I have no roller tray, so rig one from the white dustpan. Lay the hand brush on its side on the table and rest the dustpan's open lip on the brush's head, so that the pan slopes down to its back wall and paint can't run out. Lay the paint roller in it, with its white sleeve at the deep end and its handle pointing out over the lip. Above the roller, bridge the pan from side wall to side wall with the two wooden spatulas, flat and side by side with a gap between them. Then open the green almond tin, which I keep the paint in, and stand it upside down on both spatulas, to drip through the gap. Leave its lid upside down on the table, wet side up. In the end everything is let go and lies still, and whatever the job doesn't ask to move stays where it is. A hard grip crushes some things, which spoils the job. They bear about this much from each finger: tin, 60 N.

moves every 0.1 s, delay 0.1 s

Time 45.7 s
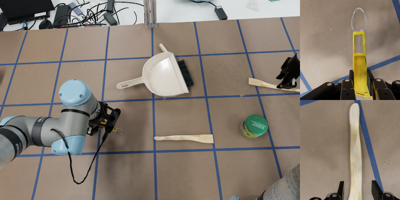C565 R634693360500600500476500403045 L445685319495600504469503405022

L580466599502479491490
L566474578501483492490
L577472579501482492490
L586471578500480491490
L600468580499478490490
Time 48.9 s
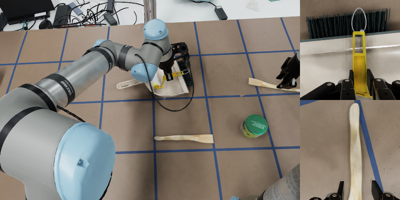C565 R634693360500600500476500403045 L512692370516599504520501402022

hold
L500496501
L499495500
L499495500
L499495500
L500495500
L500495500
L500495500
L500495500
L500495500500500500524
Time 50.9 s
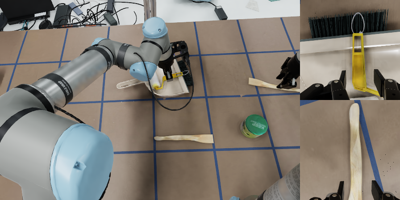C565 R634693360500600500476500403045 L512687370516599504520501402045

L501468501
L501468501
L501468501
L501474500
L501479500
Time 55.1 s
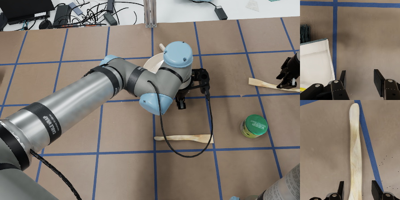C565 R634693360500600500476500403045 L523681327506600501507501400045

L519544397499509507500
L510530430500506505500
L505519455500504503500
L502510475
L501505488
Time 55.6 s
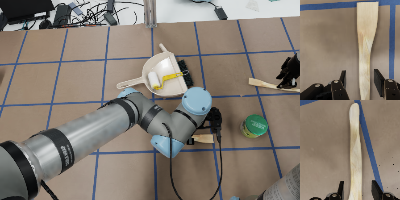C565 R634693360500600500476500403045 L528692302500600500500500400045

L501502495
L501501498
hold
hold
hold
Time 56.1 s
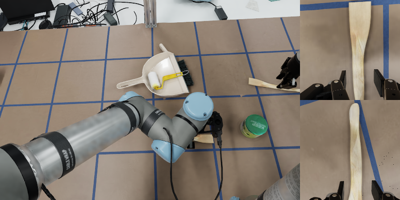C565 R634693360500600500476500403045 L528692301500600500500500400045

hold
R500509501
R501526500
R501534500
R501532499
R500523499
R500514499
R500508499
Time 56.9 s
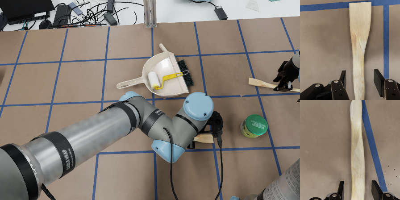C565 R635701360500600500476500403045 L528692301500600500500500400045

R500504499
R500502499
hold
hold
hold
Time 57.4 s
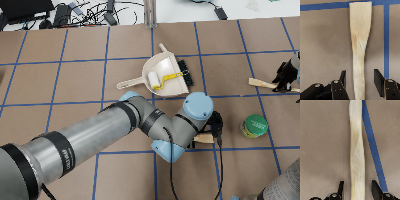C565 R635702360500600500476500403045 L528692301500600500500500400045

hold
R500499500500500500460
R500499500500500500460
R500499500500500500460
hold
R500494501500500500463
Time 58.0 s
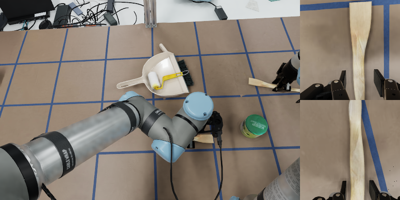C565 R635702360500600500476500403024 L528692301500600500500500400045

R500490501500500500477
R501484501500500500479
R501480502500500500479
R501479502500500500479
R501479502
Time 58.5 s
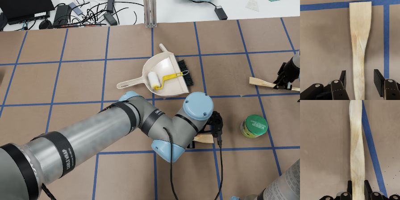C565 R635698360500600499476499403021 L528692301500600500500500400045

R501484501
R501489501
R500493501
R500496501
R500498501
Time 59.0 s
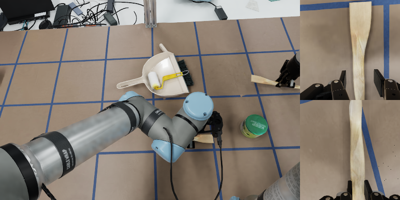C565 R635695360500600499476499403021 L528692301500600500500500400045

hold
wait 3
R496499503500498500490
R484498510500492500490
R465495519500482500490
R441492529500471500490
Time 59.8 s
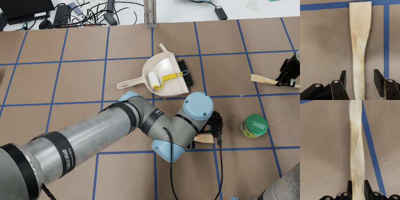C565 R633693362500600500480500402021 L528692301500600500500500400045

R415489538499459500490
R389485544499448499490
R407488535499457499490
R389485534499450499490
R371482531499444499490
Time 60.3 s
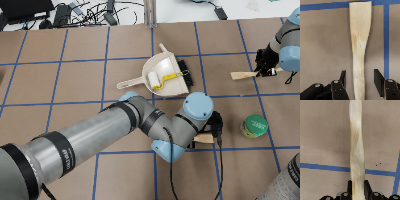C565 R606689373501600500523500403021 L528692301500600500500500400045

R394486523499454500490
R372483519498447500490
R355480512498441499490
R381484507499452499490
R364482500499445499490
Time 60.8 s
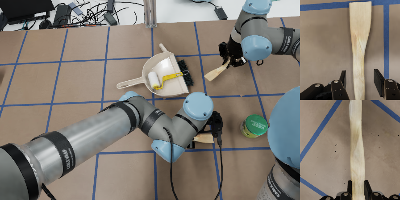C565 R568683380502600500571499430021 L528692301500600500500500400045

R400487497499459499490
R383484490499453499490
R369482481498448499490
R393485482499457499490
R385484474499454499490
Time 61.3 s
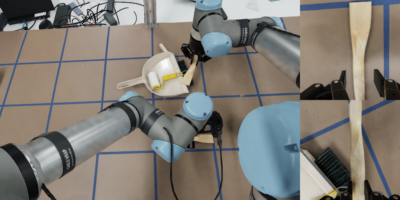C565 R529677377503600500597497477021 L528692301500600500500500400045

R386484469499454499490
R388484465499455499490
R400485465499459499490
R423489470499468499490
R450494479499479499490
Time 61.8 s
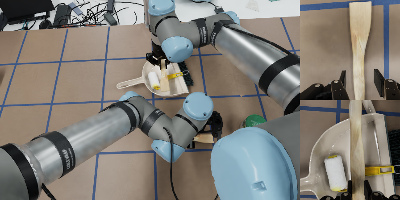C565 R500672369503600501598497517021 L528692301500600500500500400045

R471498487499488499490
R486500493499494500490
R493501496499497500490
R497502498
R499502498
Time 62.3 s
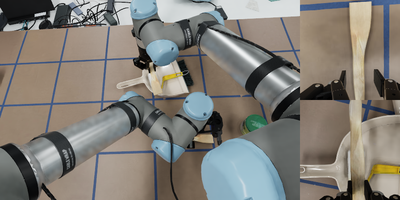C565 R493671366503600501596497527021 L528692301500600500500500400045

R500503499
R500502499
hold
hold
hold
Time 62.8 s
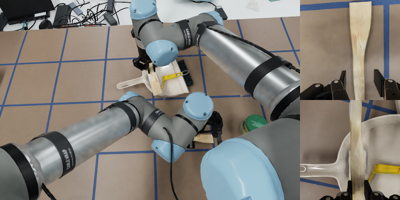C565 R493673365503600500596497528021 L528692301500600500500500400045

hold
R501514500
R501540500
R501553500
R501547500
R501534500
R501519500
R501510500
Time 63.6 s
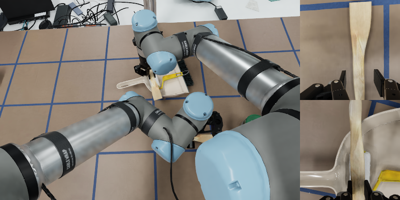C565 R493685365503600500596497528021 L528692301500600500500500400045

R501504501
hold
R500497501
R500496500
R500496500
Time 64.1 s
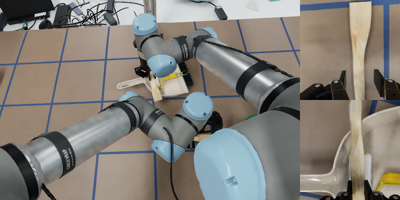C565 R493686365503600500596497528021 L528692301500600500500500400045

R500496500
R500497500
R499497501
R499497501
R499498500
hold
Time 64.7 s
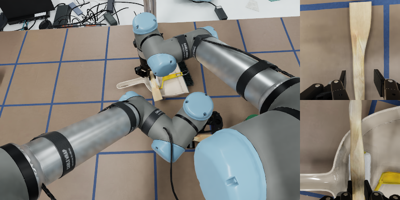C565 R493685365503600500596497528021 L528692301500600500500500400045

hold
hold
hold
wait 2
R501496500500500500540
R501490500500500500540
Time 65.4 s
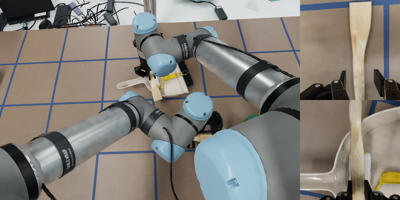C565 R493685365503600501596497528021 L528692301500600500500500400045

R501485500500501500540
R501481500500500500540
R500478501500500500540
R500477501500500500540
R500482501500500500534
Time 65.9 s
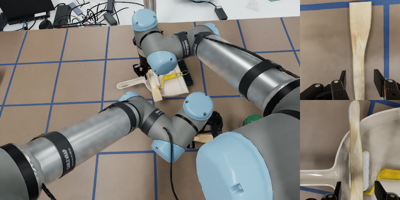C565 R493681365503600501596497527061 L528692301500600500500500400045

R500487501500500500527
R500492501500500500526
R500495501500500500519
R500497501500500500505
hold
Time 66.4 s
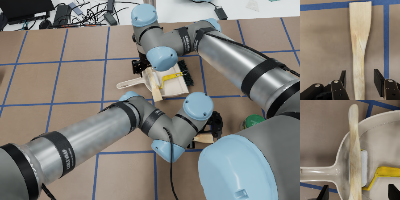C565 R493677365503600500596497527088 L528692301500600500500500400045

hold
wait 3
R507501500500503500500
R526499501500509500500
R555497501500519500500
R588494498500531500500
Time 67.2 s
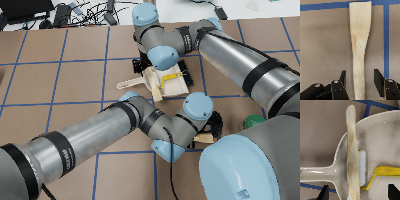C565 R496677365503600500597497523088 L528692301500600500500500400045

R620493491501544501500
R601494490501537501500
R619495479501545501500
R632497464501553501500
R608498468500543501500
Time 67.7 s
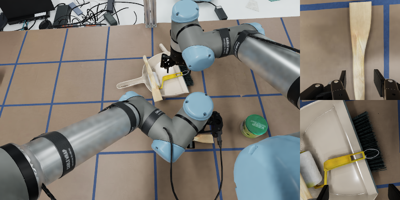C565 R529675363503600500598497482088 L528692301500600500500500400045

R621500452500552501500
R626504436501558501500
R600504445501547501500
R604508430501553501500
R599512418501556501500
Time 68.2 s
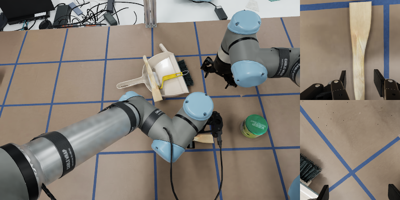C565 R565675348502600500575498434088 L528692301500600500500500400045

R576511432500545501500
R573514423500548501500
R564516420500548501500
R557518419501548501500
R546518425501544500500
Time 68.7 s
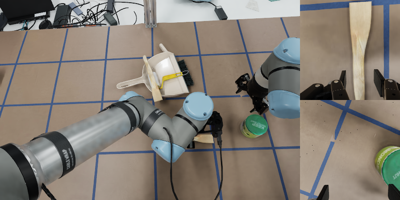C565 R590679323500600499528499404088 L528692301500600500500500400045

R533515441501534500500
R520511460500523500500
R511507476500513500500
R505504487500507500500
R502502494500503500500
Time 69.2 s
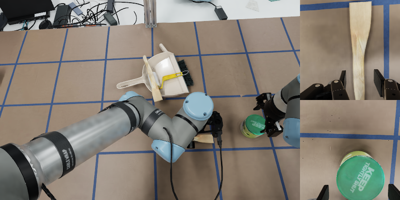C565 R597682311500600500505500400088 L528692301500600500500500400045

R501501497
hold
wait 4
L500509500
L500526500
L500535500
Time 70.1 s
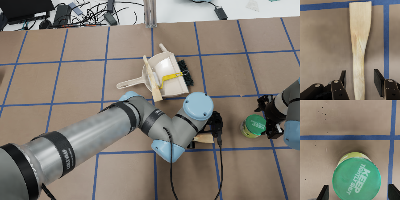C565 R597683311500600500504500400088 L528693301500600500500500400045

L500532500
L499524500
L499514500
L499508500
L499505500
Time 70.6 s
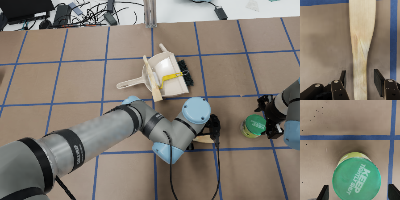C565 R597683311500600500504500400088 L528700301500600500500500400045

L499503500
L499502500
hold
hold
hold
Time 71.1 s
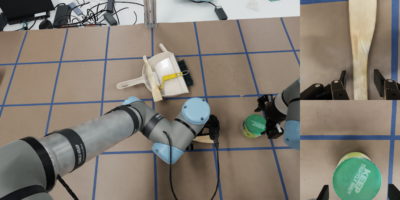C565 R597683311500600500504500400088 L528701301500600500500500400045

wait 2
L501500500500500500460
L501499500500500500460
L500499500500500500460
hold
L500495500500500500468
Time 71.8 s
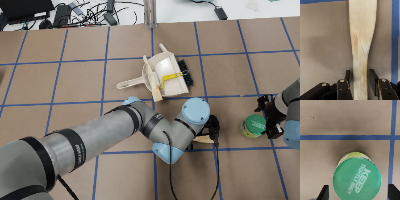C565 R597683311500600500504500400088 L528701301500600500500500400021

L501491500500500500479
L501486500500500500479
L501483500500500500479
L501481500
L501480500
